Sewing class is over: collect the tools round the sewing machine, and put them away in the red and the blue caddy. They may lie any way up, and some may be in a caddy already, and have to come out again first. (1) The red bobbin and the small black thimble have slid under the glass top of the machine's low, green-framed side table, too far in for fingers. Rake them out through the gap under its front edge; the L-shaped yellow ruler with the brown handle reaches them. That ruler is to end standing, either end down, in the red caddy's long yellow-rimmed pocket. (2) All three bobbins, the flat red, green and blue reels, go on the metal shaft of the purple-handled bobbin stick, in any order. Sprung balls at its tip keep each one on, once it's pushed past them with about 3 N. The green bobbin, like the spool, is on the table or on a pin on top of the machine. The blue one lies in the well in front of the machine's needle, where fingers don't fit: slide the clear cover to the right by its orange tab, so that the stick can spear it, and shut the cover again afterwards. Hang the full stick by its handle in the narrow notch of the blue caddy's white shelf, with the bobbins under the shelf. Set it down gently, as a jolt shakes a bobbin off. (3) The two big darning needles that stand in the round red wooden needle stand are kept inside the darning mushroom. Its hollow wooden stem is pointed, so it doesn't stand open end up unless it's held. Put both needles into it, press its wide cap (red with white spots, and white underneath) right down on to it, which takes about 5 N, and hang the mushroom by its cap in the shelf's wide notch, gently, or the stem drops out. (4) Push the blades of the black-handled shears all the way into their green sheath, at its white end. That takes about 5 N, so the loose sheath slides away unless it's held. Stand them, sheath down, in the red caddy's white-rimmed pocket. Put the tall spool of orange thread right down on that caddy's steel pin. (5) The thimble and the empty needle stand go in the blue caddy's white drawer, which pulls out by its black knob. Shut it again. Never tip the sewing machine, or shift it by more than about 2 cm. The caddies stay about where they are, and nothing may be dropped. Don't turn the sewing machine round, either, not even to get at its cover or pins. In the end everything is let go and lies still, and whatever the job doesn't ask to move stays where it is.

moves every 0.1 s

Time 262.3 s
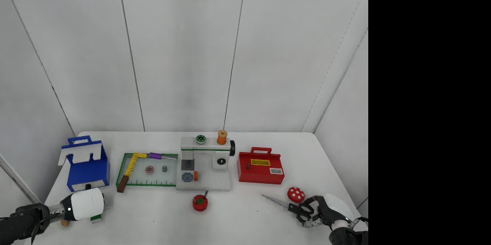C543 R605696341441573534544494590071e627609281 L420700347483590539595504532033e373628275

R493488495508494503490 L535491498491499500490e507490520
R492486494510494503490 L543488498491500500490e509489526
R496492494506497502490e507504484 L531488502496502501490
R495493494505496501490e507504483 L531487504496501500490
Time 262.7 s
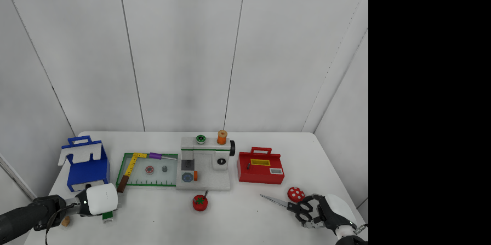C543 R602691339436568537537485592071e629609276 L431698347482594528594508534033e376625282

R493488495508493501490 L534489502492498500490
R491486494509492501490 L541489500491499500490e515494529
R496492495505496501490 L533491500495501500490e513492524
R496491496505496500490 L532490502495501501490
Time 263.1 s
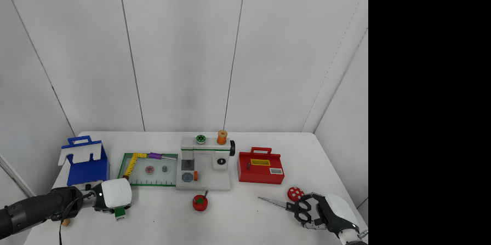C543 R599686338432564536527476593071e630609271 L443695346481597516592512537033e380624290

R493487496508493499490 L536489501492499501490
R492485496510492499490e505504484 L542489500491500501490
R496493496506496500490e505506485 L532492499495502500490
R498493496505497499490 L532492500495501500490
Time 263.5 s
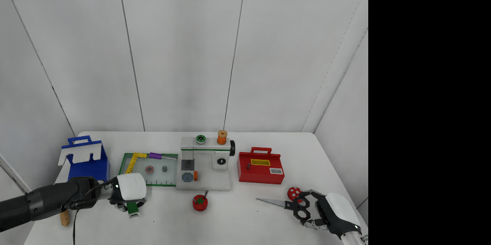C543 R596681337430561537518465592071e632610267 L454692346481598504591516538033e386623299

R495490496507494498490 L535492498492498501490
R493486497509492497490 L539490500491498501490e528495530
R497491499506496498490 L531492500495501500490e521495522
R498492498506496498490e503505488 L530492501495501501490
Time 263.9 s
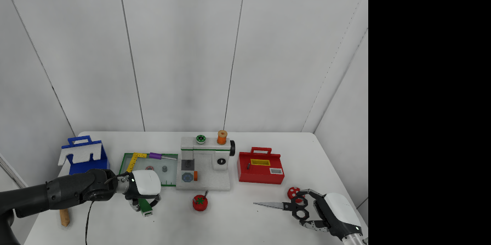C543 R592677336428560536508456590071e632610265 L466689345481598492590520539033e394622307

R495489497508494497490e503505486 L534492499492499501490
R496488496508494496490 L538491500491498501490
R499495497505496497490 L531493499495501500490
R498493498506496497490 L531493499495501500490
